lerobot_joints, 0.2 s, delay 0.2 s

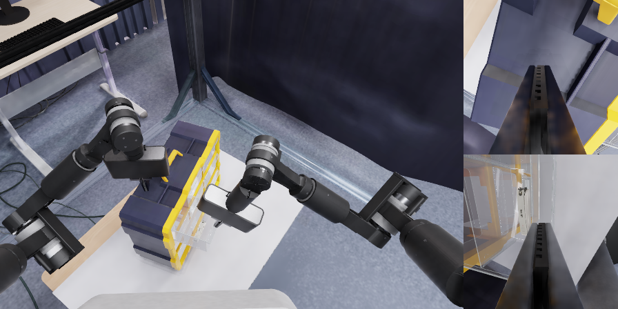R joints -37 87 35 -102 48 106 95, 405 -17 317, 17 28 -95, -35 -88 -32, 0. L joints -136 -93 141 -100 -42 126 -71, 503 178 351, 1 0 -100, 2 -100 0, 0. Camera 8 -25 1102, 62 -4 -78, -4 -100 2
{"right_j1.pos": -36.9, "right_j2.pos": 87.5, "right_j3.pos": 35.3, "right_j4.pos": -101.9, "right_j5.pos": 47.9, "right_j6.pos": 105.5, "right_j7.pos": 95.3, "right_grip.pos": 0, "left_j1.pos": -135.9, "left_j2.pos": -92.7, "left_j3.pos": 141.0, "left_j4.pos": -99.9, "left_j5.pos": -41.7, "left_j6.pos": 125.9, "left_j7.pos": -71.0, "left_grip.pos": 0}

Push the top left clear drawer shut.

{"right_j1.pos": -39.9, "right_j2.pos": 81.2, "right_j3.pos": 35.6, "right_j4.pos": -106.3, "right_j5.pos": 51.1, "right_j6.pos": 99.0, "right_j7.pos": 94.5, "right_grip.pos": 0, "left_j1.pos": -135.9, "left_j2.pos": -92.7, "left_j3.pos": 141.0, "left_j4.pos": -99.9, "left_j5.pos": -41.7, "left_j6.pos": 125.9, "left_j7.pos": -71.0, "left_grip.pos": 0}
